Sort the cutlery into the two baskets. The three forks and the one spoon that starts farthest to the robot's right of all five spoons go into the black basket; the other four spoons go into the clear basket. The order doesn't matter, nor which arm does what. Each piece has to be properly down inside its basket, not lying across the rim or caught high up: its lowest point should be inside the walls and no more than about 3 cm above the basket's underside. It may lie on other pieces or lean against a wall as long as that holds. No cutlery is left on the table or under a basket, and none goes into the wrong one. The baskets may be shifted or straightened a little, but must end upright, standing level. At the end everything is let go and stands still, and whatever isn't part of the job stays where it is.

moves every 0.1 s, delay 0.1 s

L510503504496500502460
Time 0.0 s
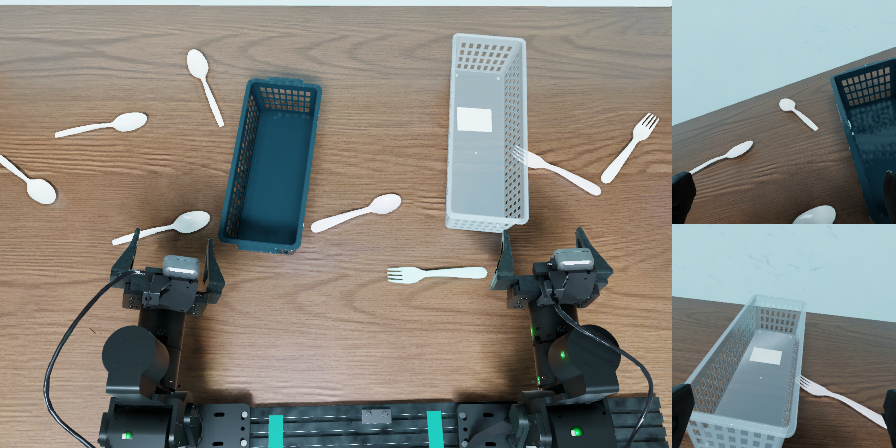C571 R568680311502507600599489499092 L446683310502511599594534494092

L520506508493501504460
L536510515482501511468
L542508521476498517486
L547505526470499522493
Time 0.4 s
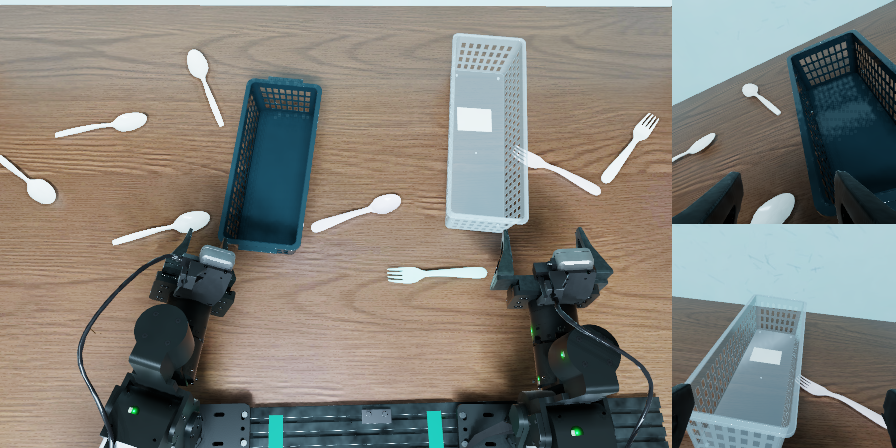C571 R568680311502507600599489499092 L455688312510525596591538481046

L545503528469500524500
L547501529468505521500
L554500529467511517500
L560503529465517513500
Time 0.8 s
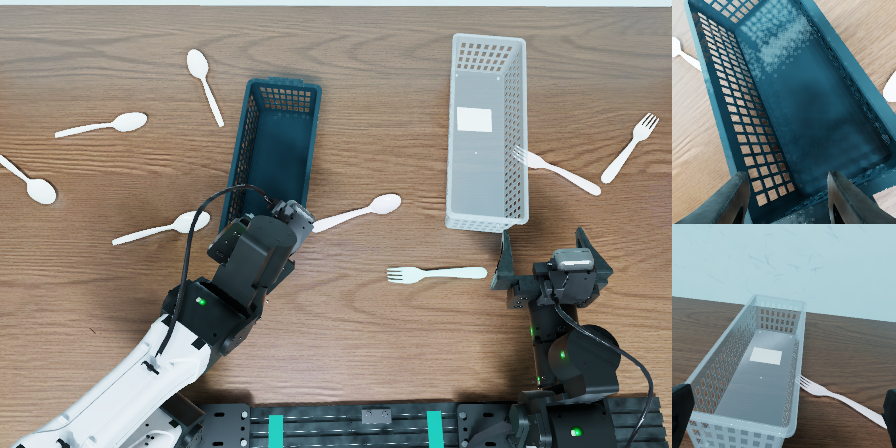C571 R568680311502507600599489499092 L474697319499573569571549449039

L567508527462522509500
L571512525463525504500
L574515524463526501500
L567516520469523498500
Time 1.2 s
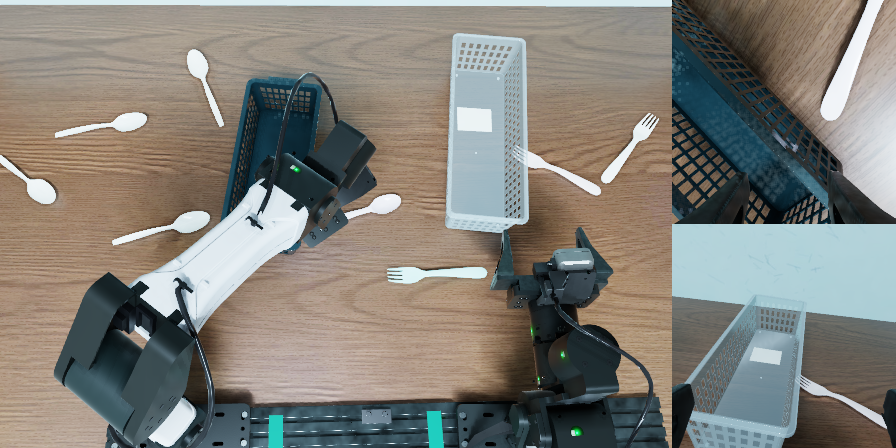C571 R568680311502507600599489499092 L492702328492596528553528420039

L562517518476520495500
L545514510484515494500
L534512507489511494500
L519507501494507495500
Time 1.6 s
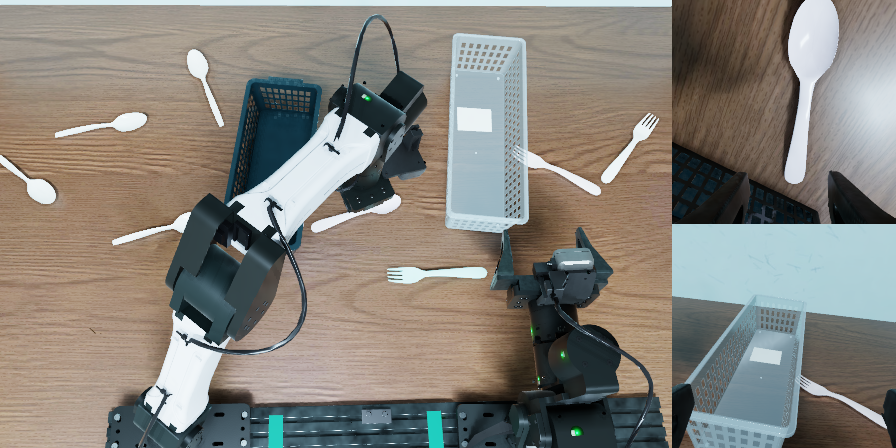C571 R568680311502507600599489499092 L509708334495600503538505408039

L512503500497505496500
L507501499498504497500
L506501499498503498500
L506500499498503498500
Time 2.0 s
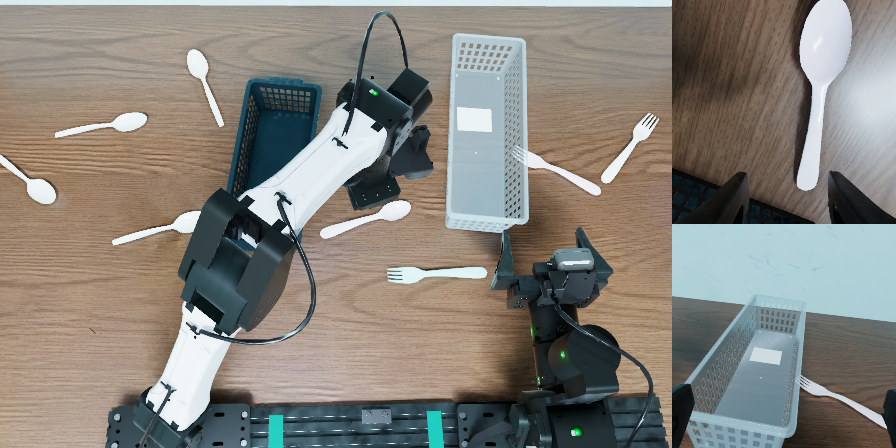C571 R568680311502507600599489499092 L511709334497600500535501406039

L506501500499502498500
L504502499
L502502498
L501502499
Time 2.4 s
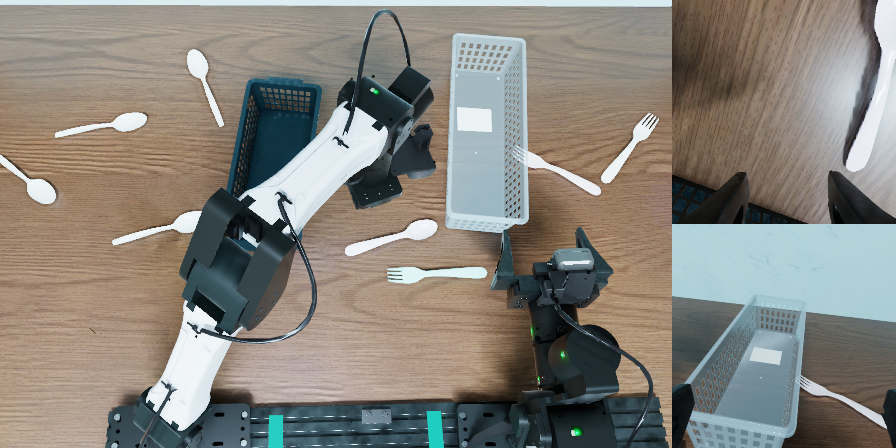C571 R568680311502507600599489499092 L512709334499600500534500406039

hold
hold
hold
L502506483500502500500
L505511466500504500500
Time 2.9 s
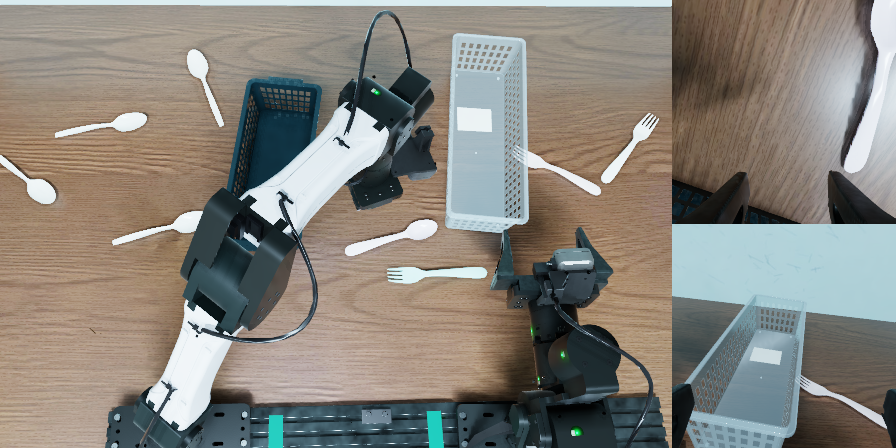C571 R568680311502507600599489499092 L513710334499600499533500406039

L504515453499505501500
L506505454502504498500
L504500474504501496500
L501501487504498497500
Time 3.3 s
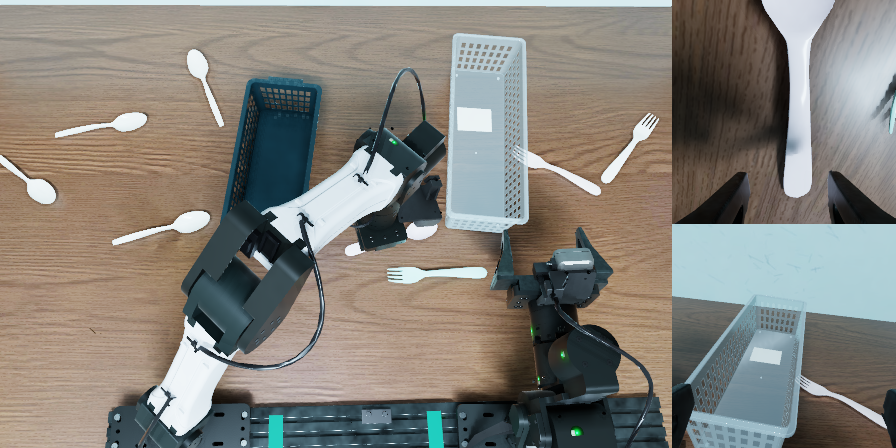C571 R568680311502507600599489499092 L515720319496600496524497403039

L498507498503496498500
L497512499502497498500
L497513500502497499500
L496514498
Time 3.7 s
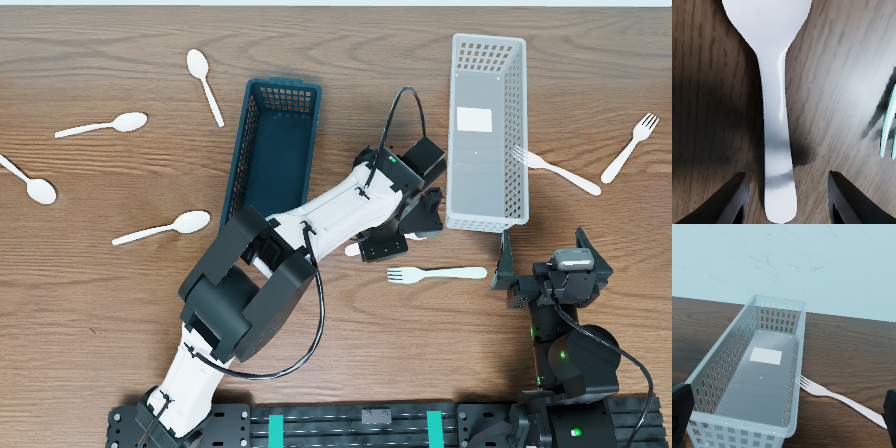C571 R568680311502507600599489499092 L516724318499600498524498403039

R502501506498500501460 L495514498
R504502511497500502460 L495515497
R512507521492501504468 L494512496499497501500
R518508527488501507485 L494509496499497501500
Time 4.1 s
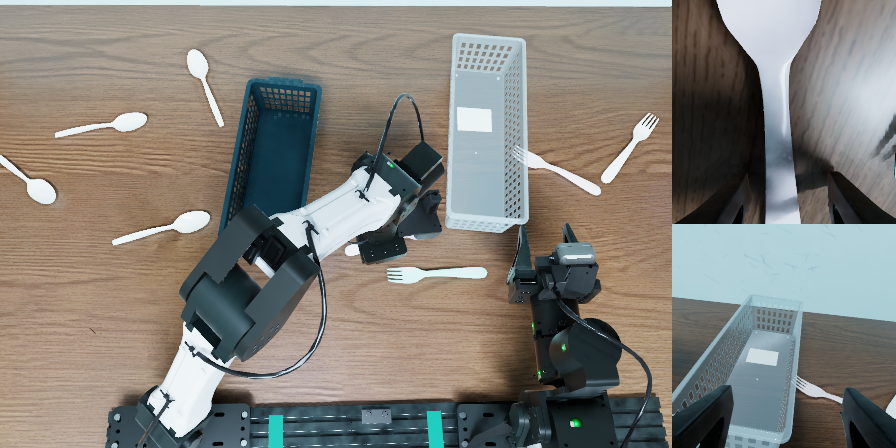C571 R570681313504509600599489497049 L516726318500600499524499403039

R524509533483501510493 L494507496
R526499537484500513500 L494507496
R528493540484501514500 L494507496
R530493540483503515500 L494507496
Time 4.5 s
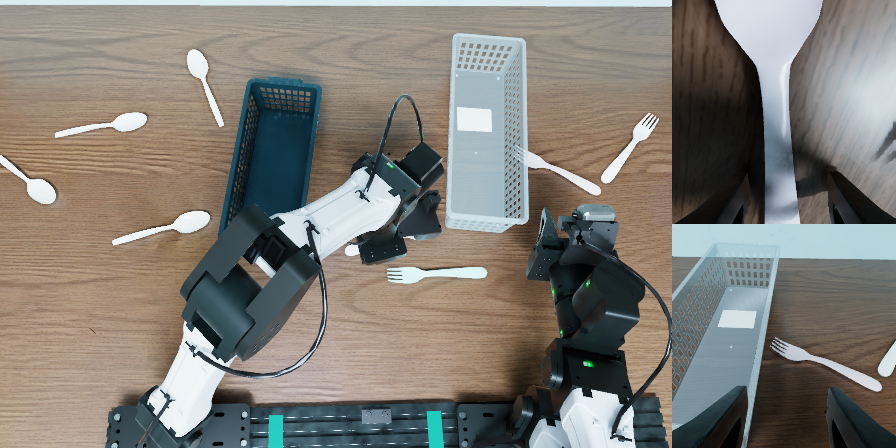C571 R581689322509535593600498491039 L516727318500600499525499403039

R531494539482505515500 L494507496499498501470
R534494539482508514500 L494507496499498502470
R537495538482511512500 L495495496498497502486
R539494539482513511500 L496483497498496502495
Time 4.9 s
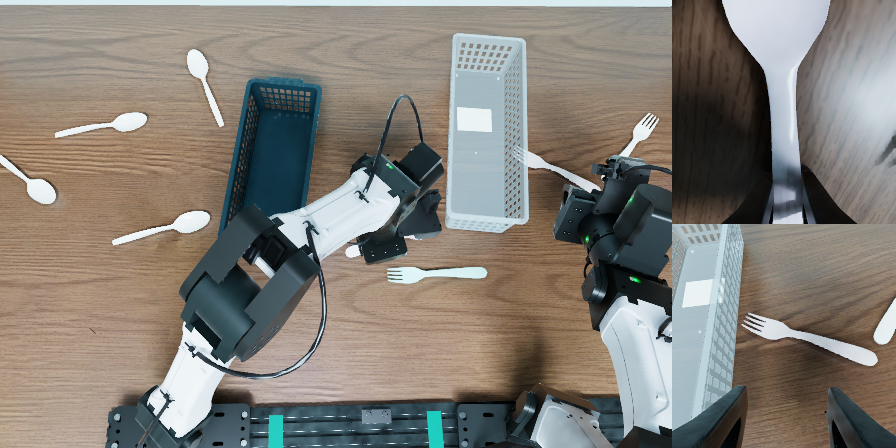C571 R591695333507563577598510482039 L516727319500600500526500403014

R543496539482515509500 L492459501499485501495
R546498538481517507500 L491437509501475498495
R549500537482519504500 L484424521505462494490
R551502538482520503500 L475417529508453492490
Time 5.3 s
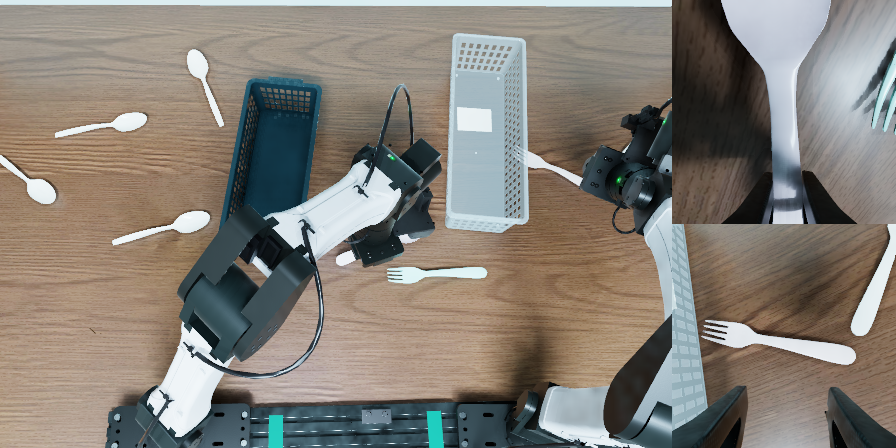C571 R602698343507584555593515466039 L511720316493599492539495408014

R551504536483520501500 L461427532508447492504
R551506535485519499500 L453441531507445493500
R546507531488517498500 L446460529505447495490
R543507528491515497500 L443473527503450496490
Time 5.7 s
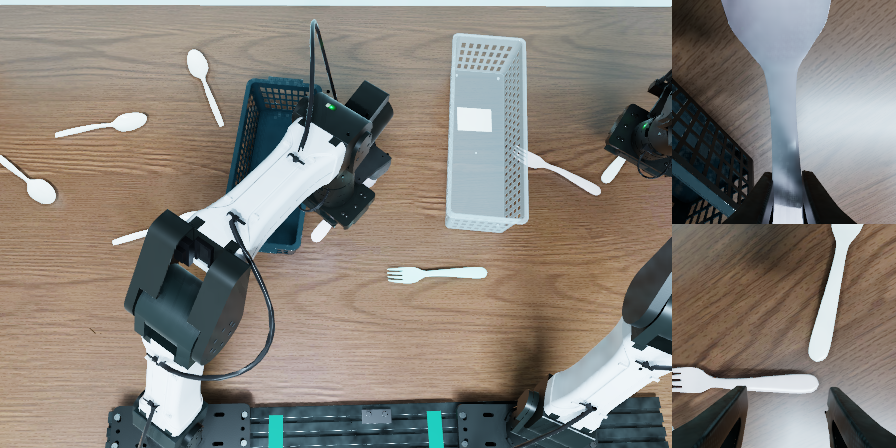C571 R615702353510595531585508447039 L497703325501600494580495440014

R537507523493512497500 L448488520502459497504
R532506520495510497500 L455499514501466497500
R525506514498508497500 L473504509502477498490
R520505510499506497500 L485503506504484498490
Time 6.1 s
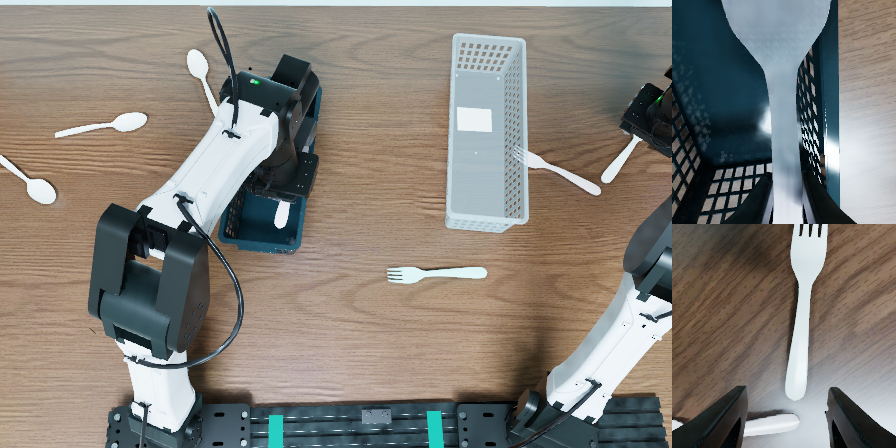C571 R623706359513597519579501439039 L480704331505600493597494478014

R515502505500505498500 L494496503504491498504
R512500505500504498500 L496491502503495499500
R511499504501503499500 L497486504504496499490
R510500504 L497486505505497499490
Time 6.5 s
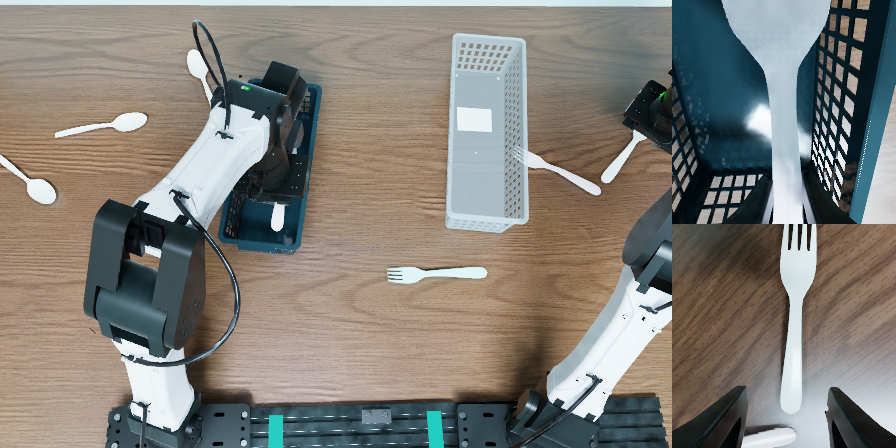C571 R625707361515597518577500437039 L479708331506600493599494486014

R509501503 L497486505505497499504
R509501503 L496486504505498499500
R507501503 L497486504504498499490
R505500502 L498489503503499499490
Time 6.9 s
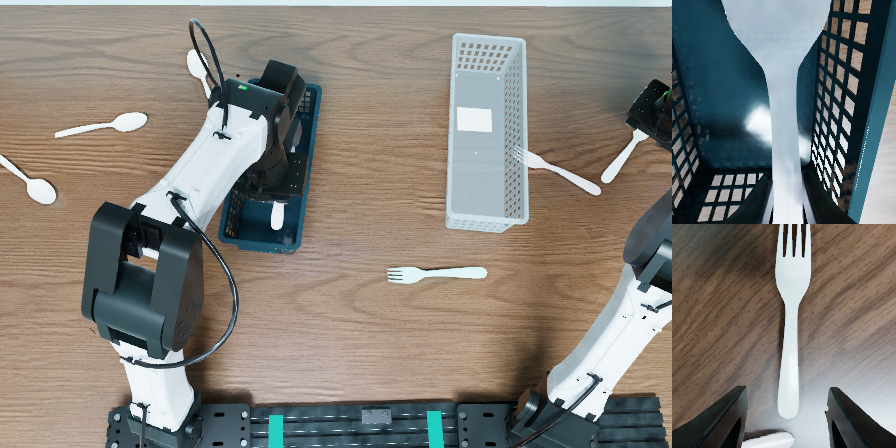C571 R627707361515597518577500436039 L478706332506600495599493488014

R502499501 L499495502502500500504
L499498501
L500498501501500500490
hold
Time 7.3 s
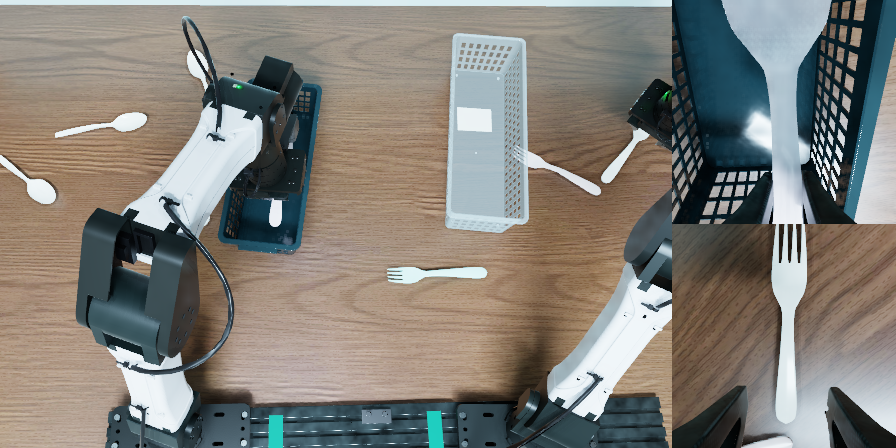C571 R628707361516597518576500435039 L478705332507600497599493489014

L499499501500500500504
hold
L499500501500500500490
hold
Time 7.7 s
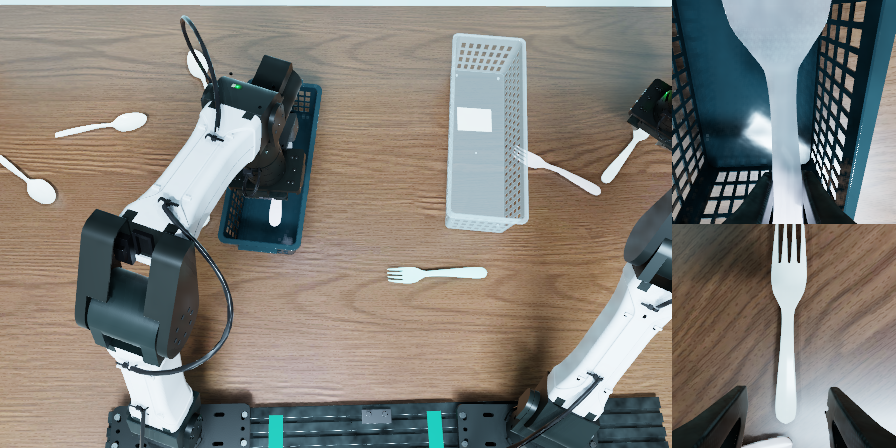C571 R628707361516597518576500435039 L478704332507600497599493489014

L500500500500500500504
hold
R500516500 L501513501500500501490
R500533499500499499500 L501527502
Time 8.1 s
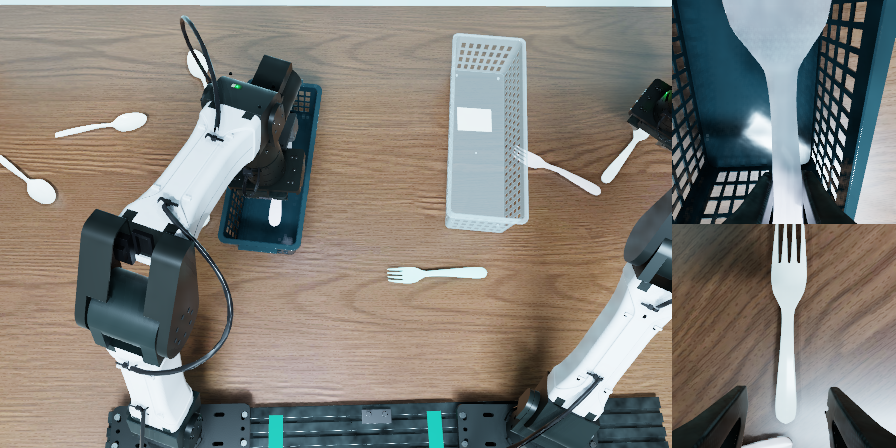C571 R628707361516597518576500435039 L478704332507600497599493489014

R498550493497499500500 L500546500499500501504
R496558488494499502500 L498561494496499502500
R496550490495499502500 L497560490494499503490
R496544490494499502500 L496555487492499504490
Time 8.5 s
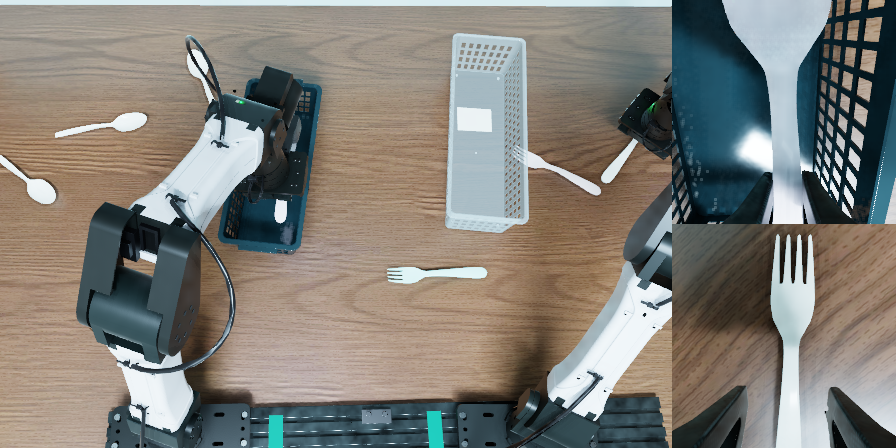C571 R629718364519596523576501435039 L479714336510599505599491488014

R496529490495499502500 L497537488493500503504
R496518490496499502500 L498525490494500503500
R495512490496499502500 L498508490495500503514
R495512491496499501500 L498497491495500502509
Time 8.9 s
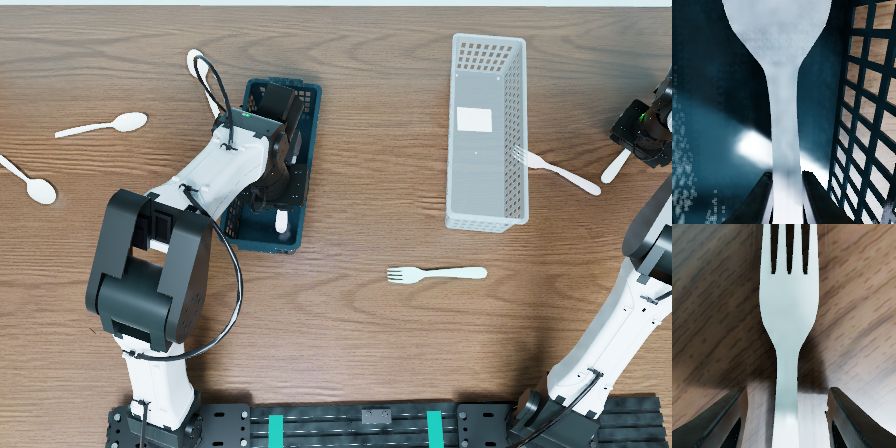C571 R629724364518596521576500435039 L478721335509600502599491489017

R495511491497498501500 L499484493495500502500
R495511491496498502500 L501470499
R496508493497498501468 L500458506503504500500
R497505495498499501468 L496451507505507500500
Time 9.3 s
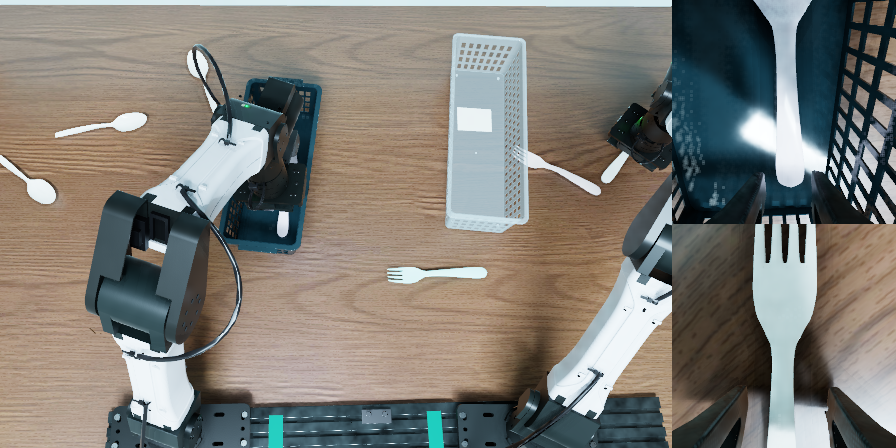C571 R629726363518596520576500435029 L477715332507600496599493490024

R498492497498499501487 L485453513506512501500
R499478498 L475459517506516502500
R495454500 L464471521506520503500
R494431507503498499500 L458479522506524504500
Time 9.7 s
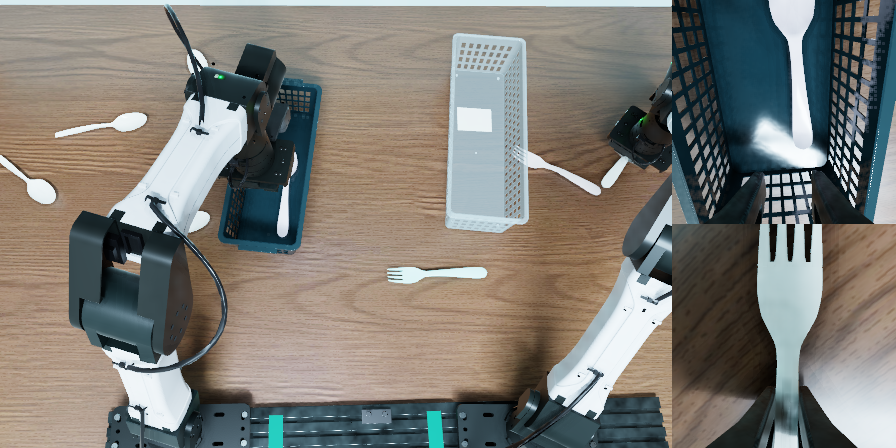C571 R627725359514598514577498436011 L472700336507600500598493481024

R476419513508496498490 L454486523506527504500
R457412514512495497490 L453491522505530505500
R434417511512493498504 L453498521504532506500
R422428506511493499500 L454504522503533507500
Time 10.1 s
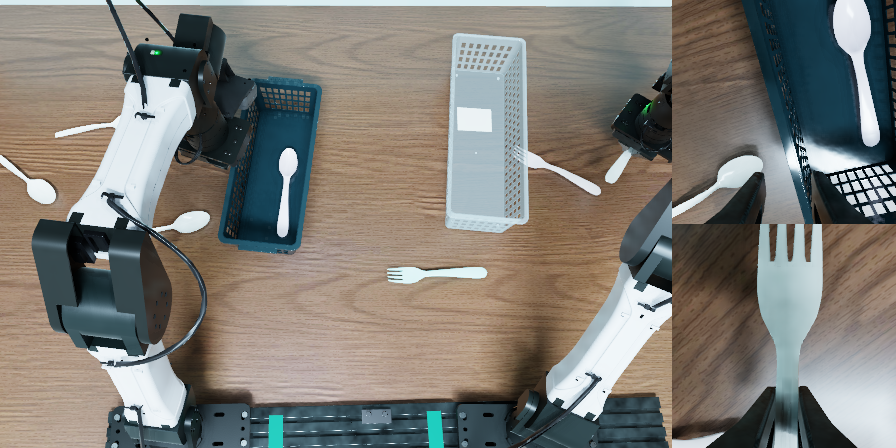C571 R619709358512598512579498439011 L457693344505600508592498461024

R417447498508493501500 L454512521502534508507
R418460493505494503490 L454518521501534508507
R417465491505494504490 L454521523501534508500
R416465491506494504504 L455521525501534508500
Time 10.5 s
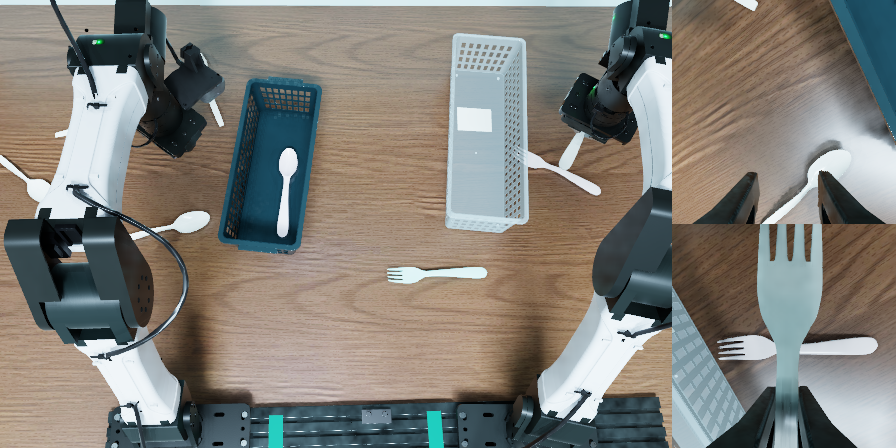C571 R592696357510598517586500449011 L441693351502599514578507438030

R415466490507494504500 L455522525501534509500
R414467490507494505500 L456523524501533509500
R414471488507494505490 L455525523500532508500
R414474488507494506490 L455526523500531508500
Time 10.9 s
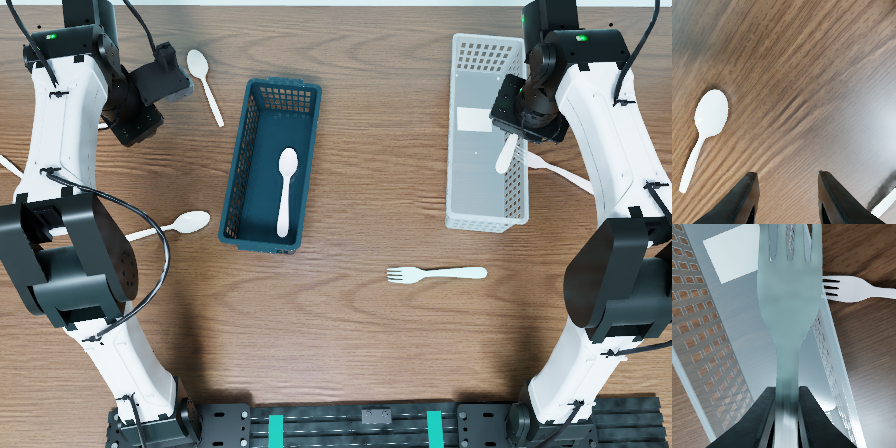C571 R564690354505598520592503460011 L425695359498598519557517419030

R414477487507494506504 L457528523499528507500
R415478487506494506500 L461529522499526506500
R415479488507495506500 L468529520498522505500
R414479492508495507490 L472529517498519504500
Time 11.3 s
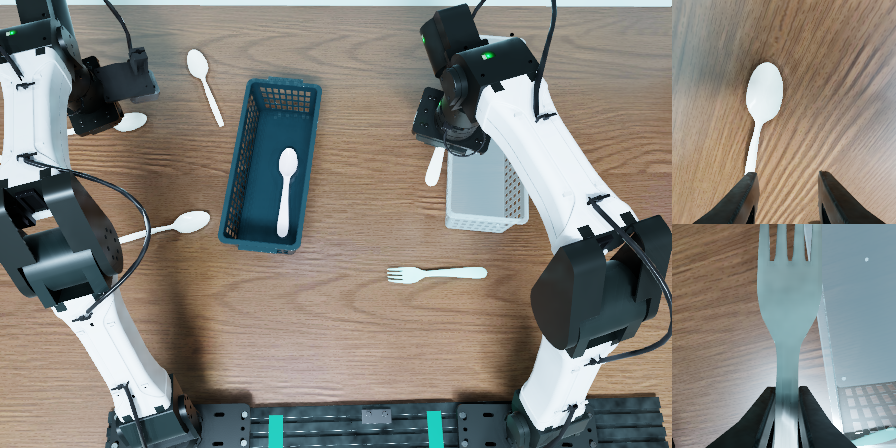C571 R536688349500598522596506472011 L409699366495597523535523409030

R413486494507495506490 L479528514498516502500
R413493494506496505504 L483528511498513501500
R414499494506496505500 L489526509498510500500
R415501492506496505490 L495525507498508499500
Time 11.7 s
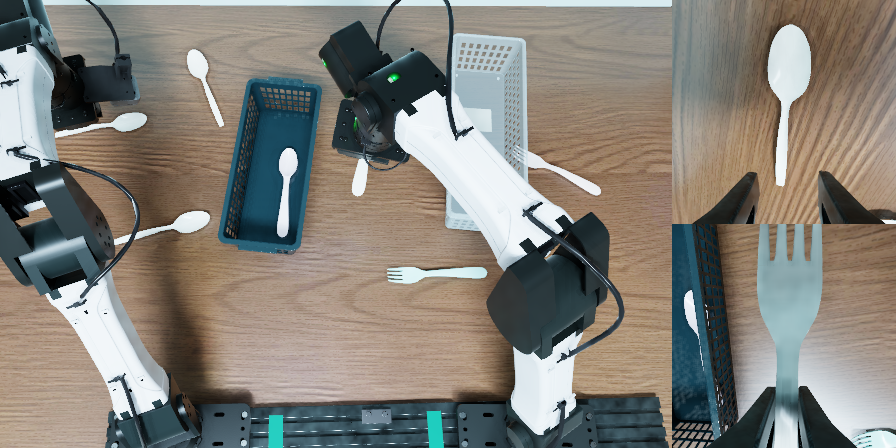C571 R507688345493596526598511483011 L401703370493597524523525406030

R418506493506497505490 L500523506498506498500
R420510494506498505504 L502521505498504498500
R435517495505499504500 L503520504498503498500
R449521496504500504490 L503519503497503497500
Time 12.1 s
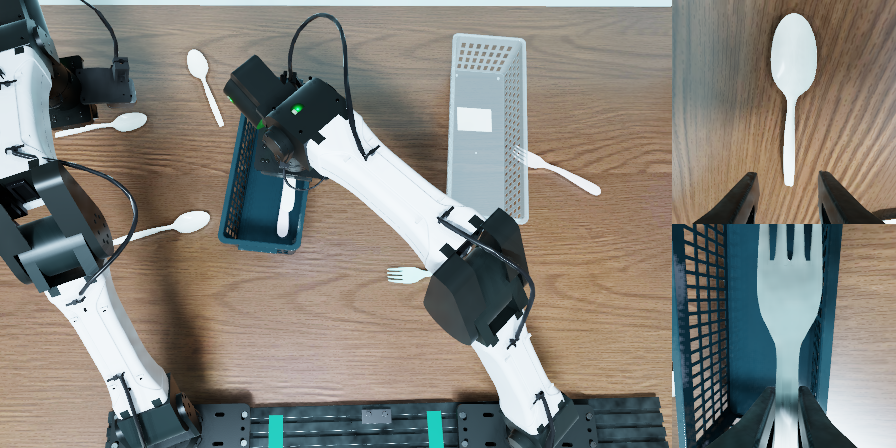C571 R481695341489596527599513491011 L399704371493597525519526405030

R467517500504501504490 L503520502497502497500
R478512503505501505504 L504520502497502497500
R486501503504501504500 L504518499496502497500
R493498498502501501490 L503511500498501498500
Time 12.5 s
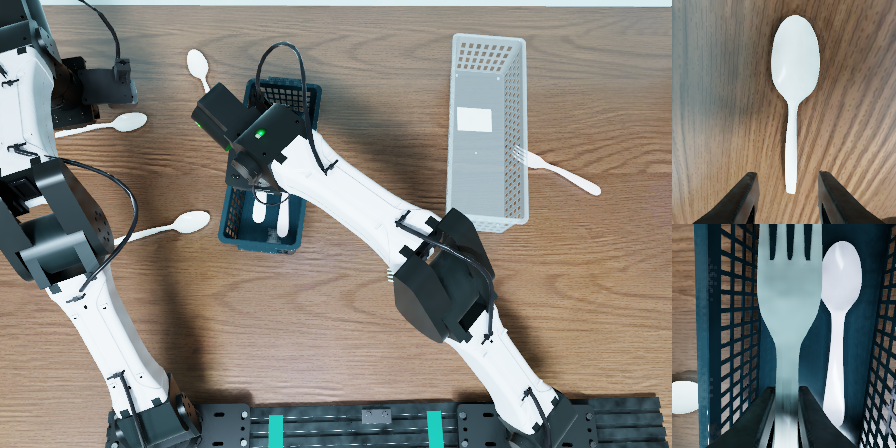C571 R471704342487595529598516493011 L400707371494597524518524405030

R493493497 L502504500
R493493497502501502504
R493493497
R493494496501500502490
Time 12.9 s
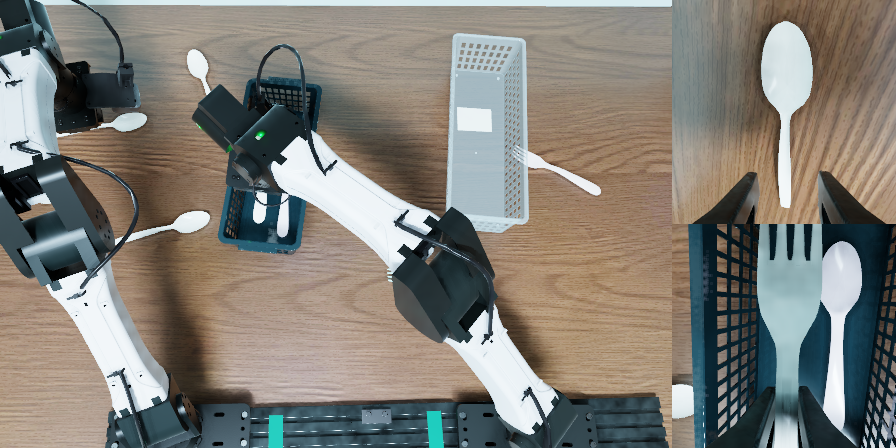C571 R471704342487595530598516492011 L400709371496597522518523404030

R494494497
R496494499501500501504
R497494501
R498494502502501501490
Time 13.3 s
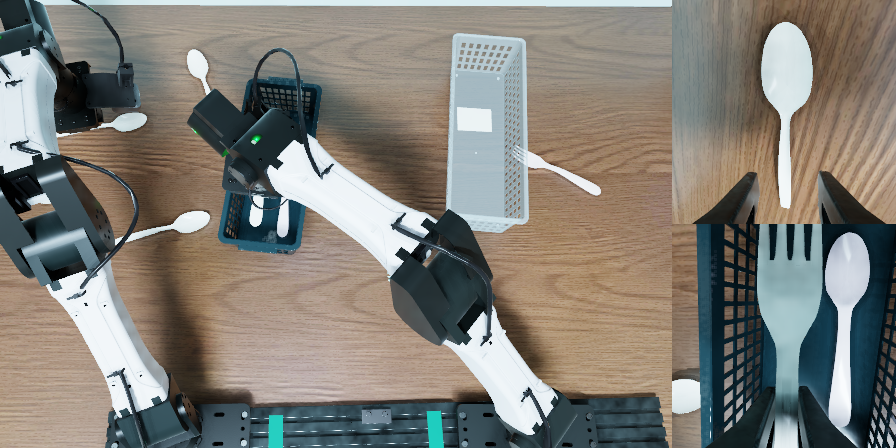C571 R470704341487595530598516492011 L400709371496597522518523404030

R498494502
R498494502501500501504
R498495502
R499496501501500501490
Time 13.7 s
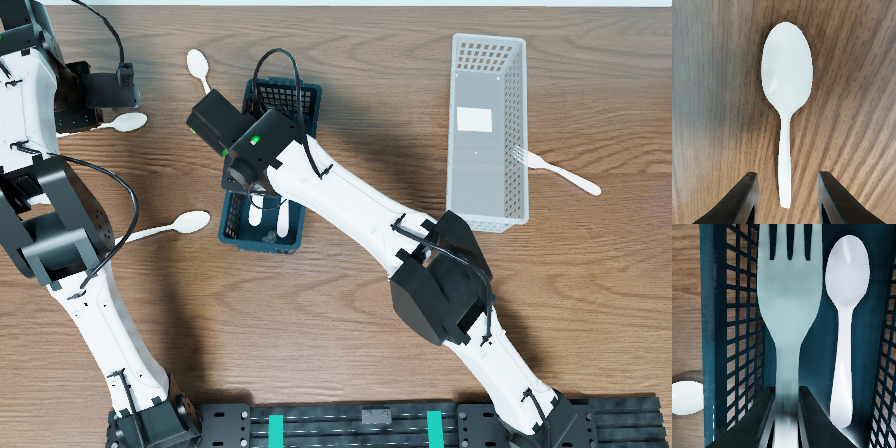C571 R470703341487594531598517492011 L400709371496597522518523404030

hold
R501500499500500500504
L500498500
R501500500500500500490 L500498501
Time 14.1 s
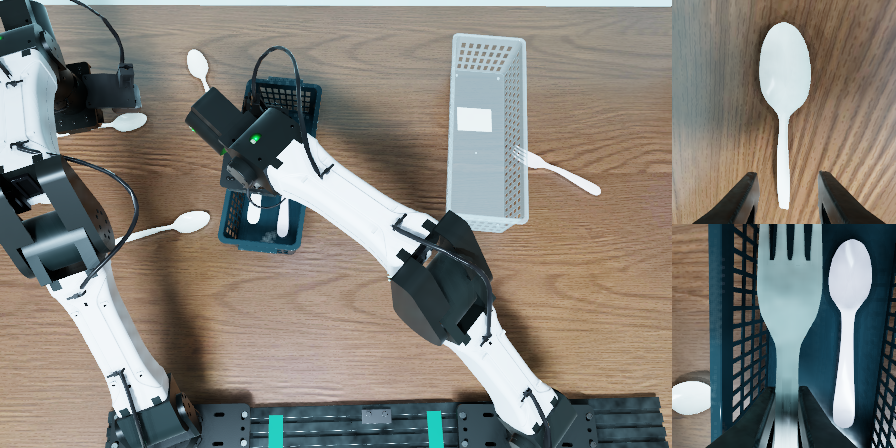C571 R469703341486594531598517492011 L400709371496597522518523404030

L500497501
R501511500499500499504 L493506503500501500500
R501523500497500498500 L485514505499501500500
R502543499495500496490 L479528507498501500500
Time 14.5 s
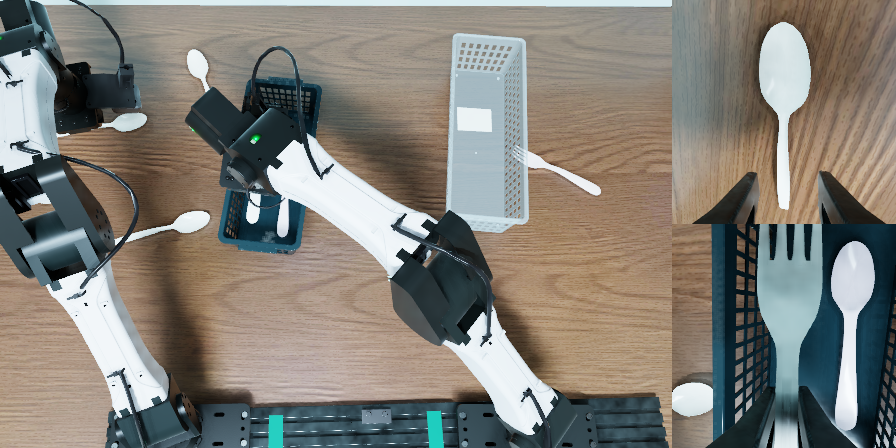C571 R469703341486594532598518492011 L400709371496597523517523404030

R502561499493500494490 L476545507495502499500
R505567497492500493504 L484550503494502498500
R507563495493500494500 L493544501495502498500
R506540495495500496490 L498531502
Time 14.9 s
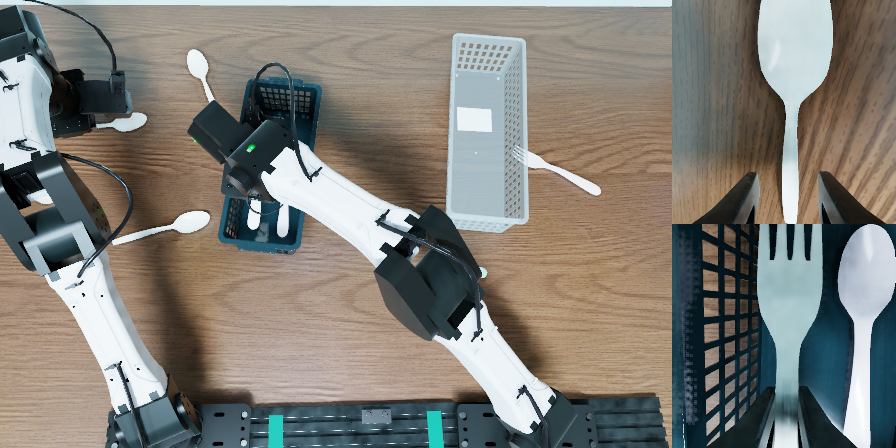C571 R468715342488595530598515492011 L394719373496598520517521404030

R505523496496500498490 L500524501
R504503497497500499514 L502524497497501499500
R504490497497500499513 L503523495496501498500
R504470498500500502509 L502518496497501498500
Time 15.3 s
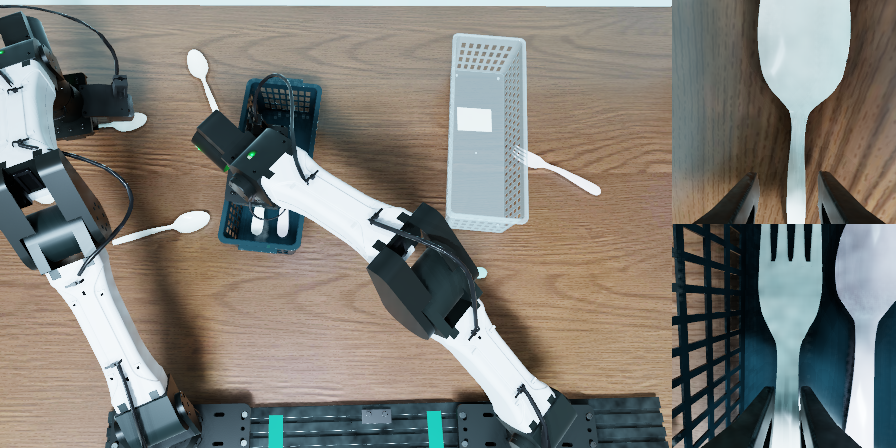C571 R469719341490595528599513491018 L393722375495597522516522404030

R498449503504500507500 L502516497497501498500
R499432504505498507500 L502516496497501498500
R502421504504497506500 L502516496497501498500
R514426508504493505500 L502516496497501499476
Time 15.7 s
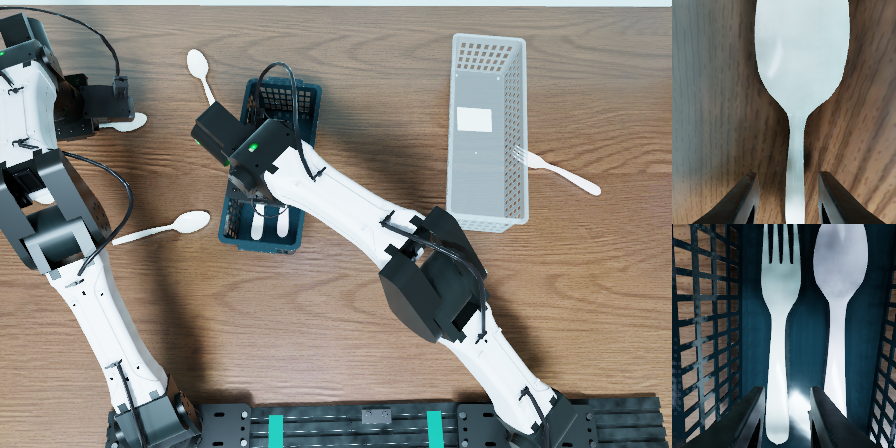C571 R471709340491596528599512492022 L393723375495597522516522404030

R528436509504490504500 L501513497497500499476
R548451510502488501500 L500497500500500500491
R561463509500486498500 L499485503502499501500
R566477505497483496500 L510463497502495501500
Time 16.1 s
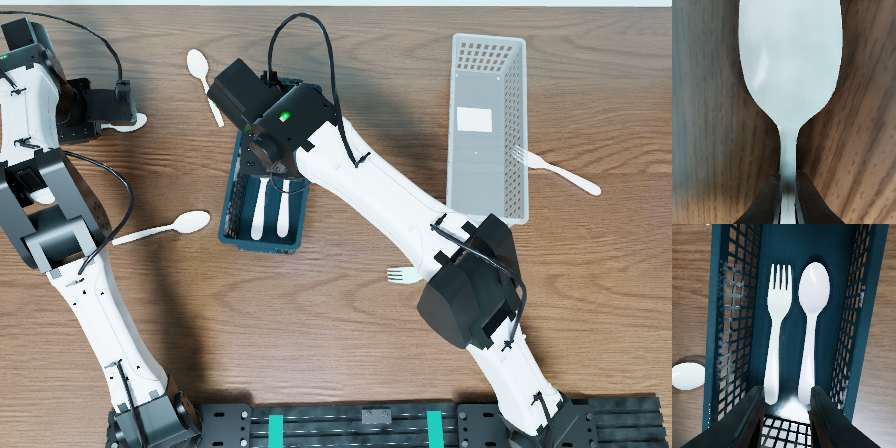C571 R480689342486594531599515499022 L393725374496598520516521403008

R565486502496480495500 L521442491502491500500
R565492501496477495500 L539429481501486500500
R564494500496476496500 L553418479504482502500
R564495500498475498500 L563422474504478503500
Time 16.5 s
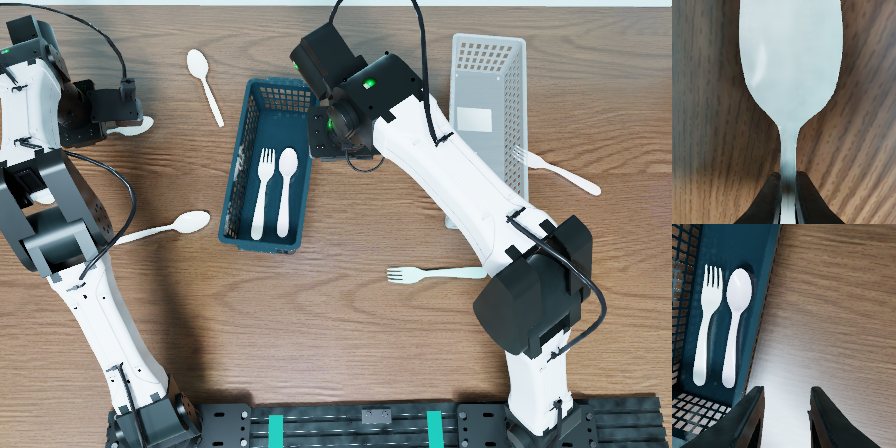C571 R500684345487595528599510511022 L398721369499599514522514403008

R563496500499474499500 L566434469503475503500
R562497500500472500516 L565449463502471503500
R560499501501472501516 L564458461501468503500
R559501501502471501508 L564463459502466503500
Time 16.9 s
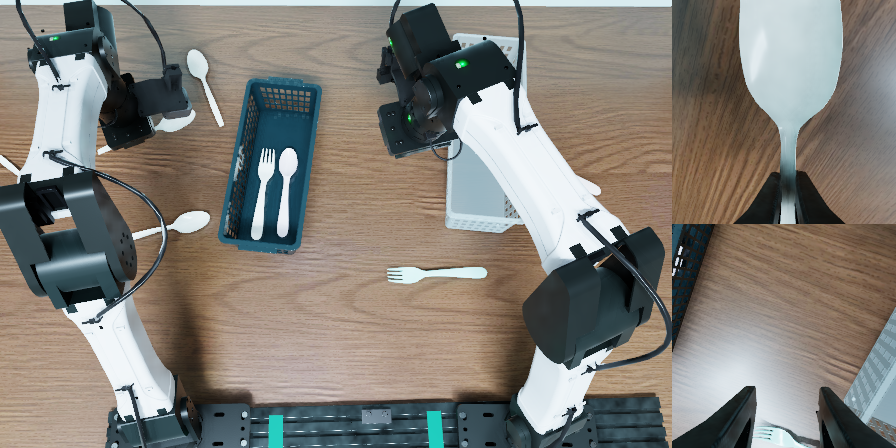C571 R527683346486596523595506532034 L425703357496599511540512409008

R558503501502471502500 L564464461504465504500
R557504502503471502500 L564468460505463504500
R557506501503471502500 L564471460506462504500
R556508500503471503500 L563475460507462504500
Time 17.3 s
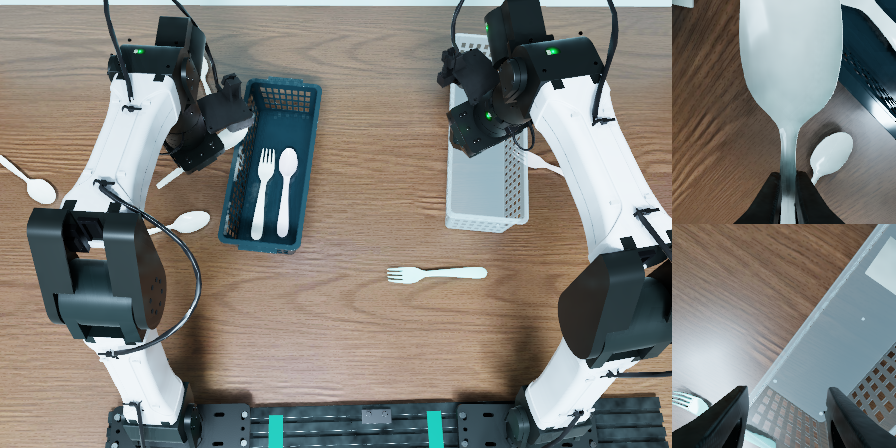C571 R546685348483596521587505549038 L447698346492600506559509420008

R556510499503471503500 L563478460508462505500
R555515500502472503500 L563483461508462505500
R555521502502473503500 L563486461509462504500
R553526506502475504500 L562491462509463504500
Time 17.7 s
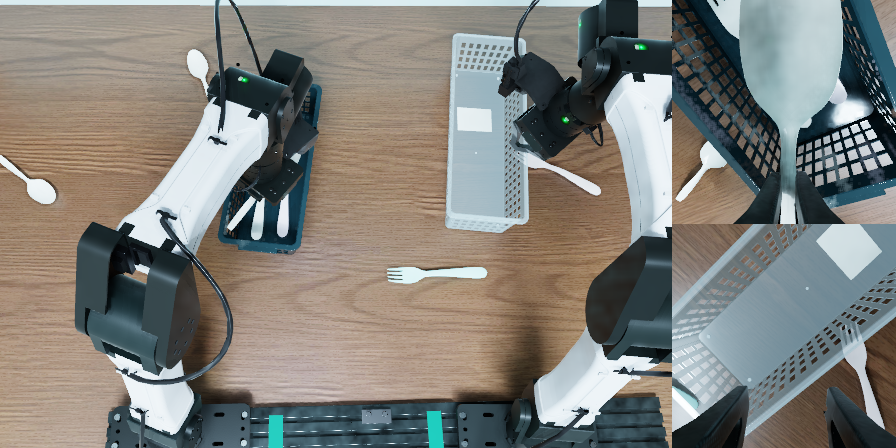C571 R571687348480596519573502568038 L475697329486599501581512442008

R554524508503476504500 L561497462509464504500
R547524508504479504500 L560507466509467503500
R542525508505481505500 L559517471508469503500
R530526506504484505500 L547523478508473502500
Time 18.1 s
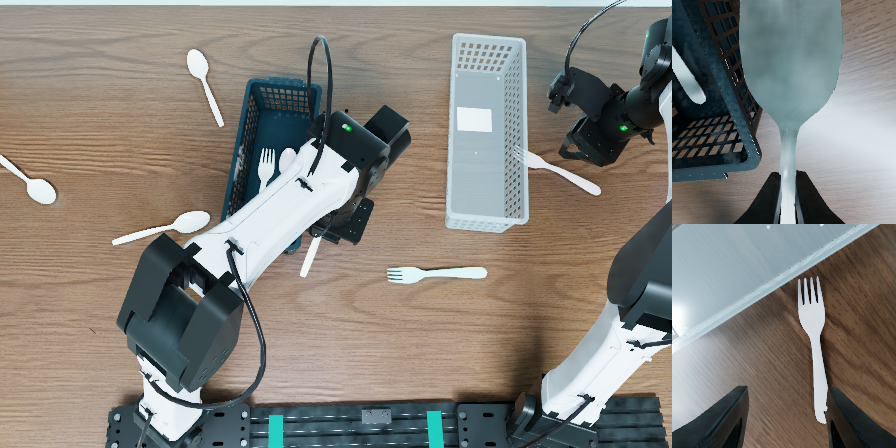C571 R590695349477596516560501580038 L497700314481598499592517465008

R523527506503487505500 L538526485507477501500
R512523505503490505500 L524522493507482500500
R507520507503493504500 L511520497505486500500
R502513504503496505500 L504510499504490500500
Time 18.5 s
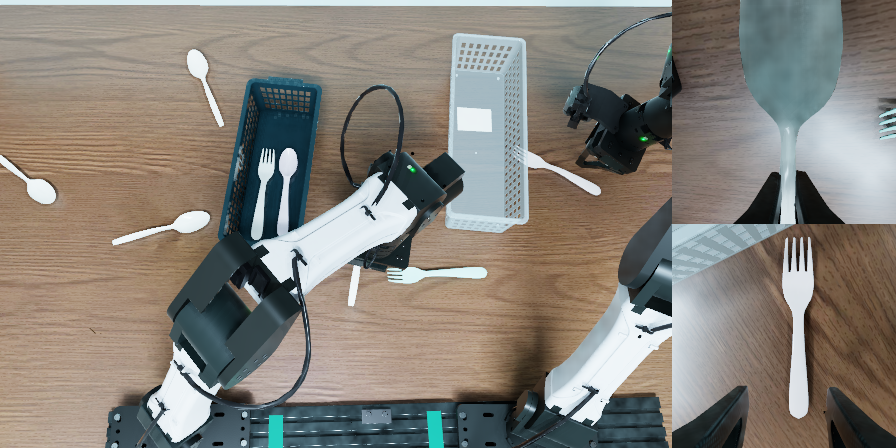C571 R597702349475596513551501586038 L508709308479598498596520481008

R499511501501497505500 L500502499503494501500
R498511499499499506500 L501497501503496501500
R498511498499499506500 L501496501503498501500
R498511498498500506500 L501496501503498501500
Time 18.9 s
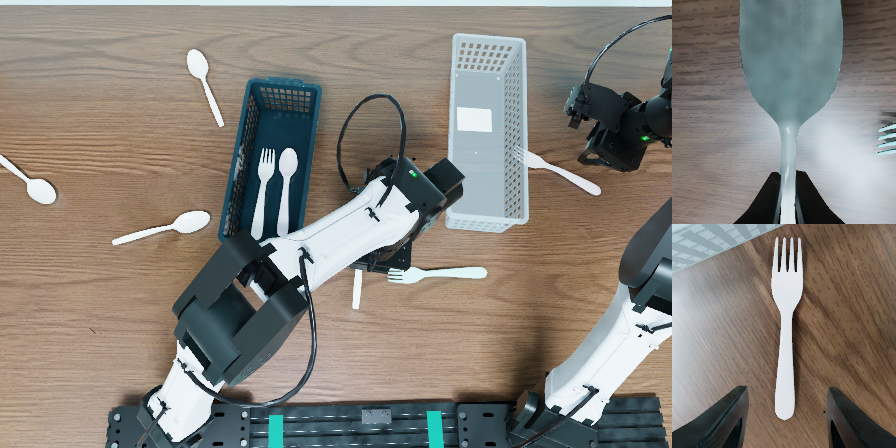C571 R598703351475596516548498588038 L509713308479598498597520488008

R498511498498500506500 L501496502504499500500
R498510498498500505500 L501495502504499500500
R498505498499500504500 L500495502503500500500
R498501499 L500495502
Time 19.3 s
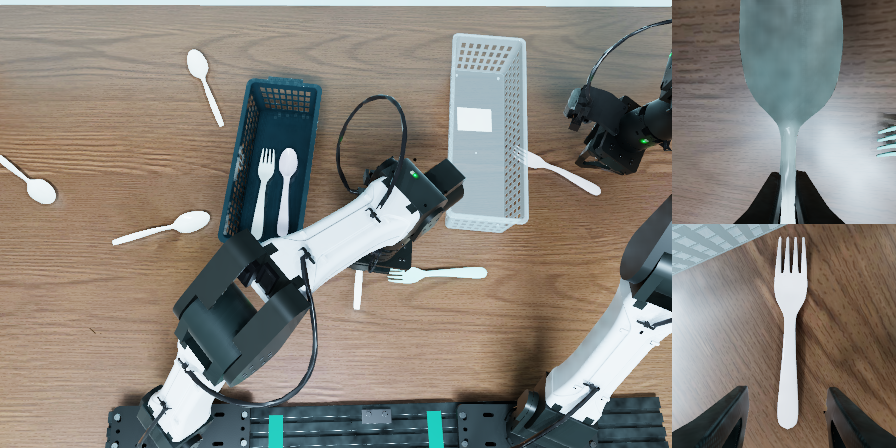C571 R598705351472595515548501588038 L509713308479598498597521490008

L499496502
L499496502
L500496501
L500496501
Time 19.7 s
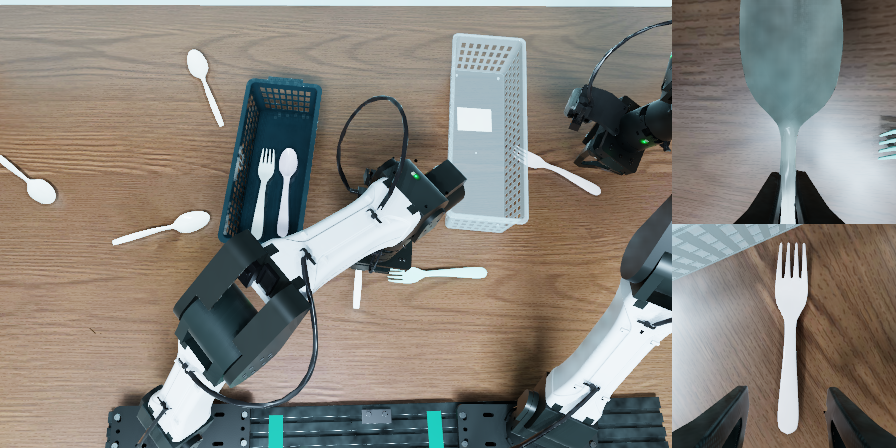C571 R598705351470594516548501588038 L509713308478598499597522490008

L500496500
L501517501
L501539501502500498500
L497543498
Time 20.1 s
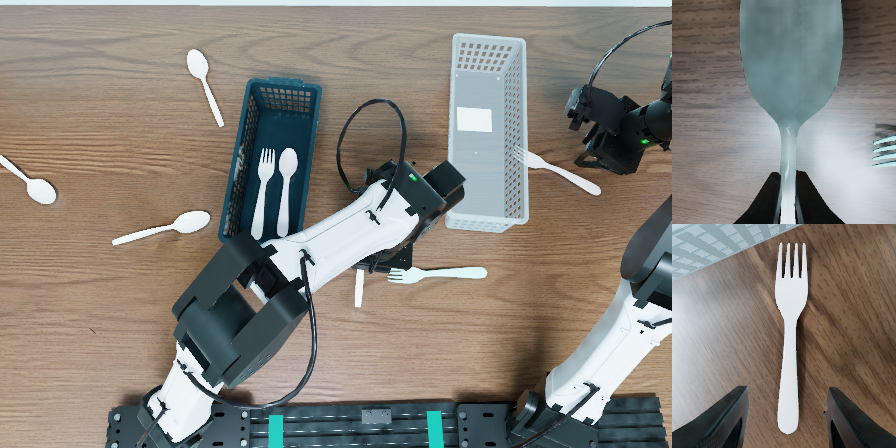C571 R598705351470594516548501588038 L510715310481598502598519491008

L493539494497500504500
L495527495497500504500
L496521496497500504500
L496501496496501504516
